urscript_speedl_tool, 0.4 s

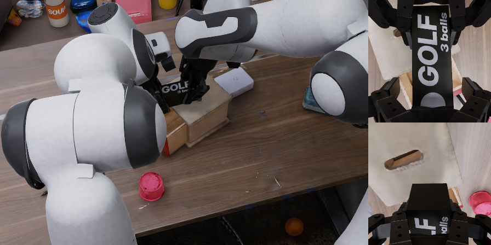R 3 1035 877, -33 94 -11, 30 -1 -96, 39. L -58 1035 859, 33 94 10, 29 1 -96, 78. Camera 1212, 0 80 60, 100 0 0

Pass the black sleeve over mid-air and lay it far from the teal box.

speedl(in_tool([0.000, 0.000, 0.000, 0.00, 0.00, 0.00]), a=5) # right
rq_move(255) # right
speedl(in_tool([-0.002, -0.002, -0.002, 0.01, 0.00, 0.02]), a=5) # left
rq_move(22) # left
